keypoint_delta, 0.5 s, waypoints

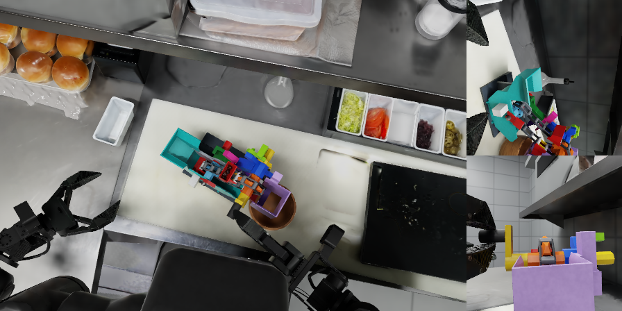R 6 843 72, -76 0 65, 0 100 0, 18. L -294 930 153, 77 26 58, 61 -5 -79, 85. Camera 1110, 0 97 24, 100 0 0

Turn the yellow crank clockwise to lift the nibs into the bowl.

R516505490499514499500490499 L500500500503500497497500504
